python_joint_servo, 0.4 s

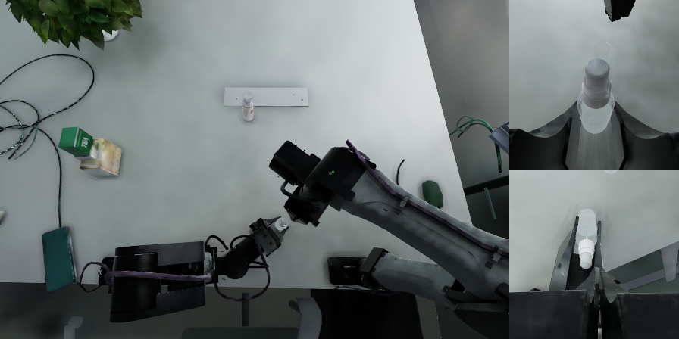R joints 49 84 69 -76 1 88, 131 -108 139, 1 -2 -100, -62 -78 1, 0. L joints -85 120 25 86 -32 -5, 123 -84 39, 60 -79 -13, -79 -61 1, 31. Camera 53 -6 729, 32 0 -95, 0 -100 0
right.servo_j([0.860, 1.462, 1.197, -1.318, 0.020, 1.531])
right.gripper.move(0.000)
left.servo_j([-1.478, 2.098, 0.441, 1.507, -0.560, -0.087])
left.gripper.move(0.031)

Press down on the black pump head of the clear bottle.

right.servo_j([0.890, 1.500, 1.219, -1.301, 0.015, 1.558])
left.servo_j([-1.475, 2.112, 0.439, 1.508, -0.564, -0.087])
left.gripper.move(0.000)
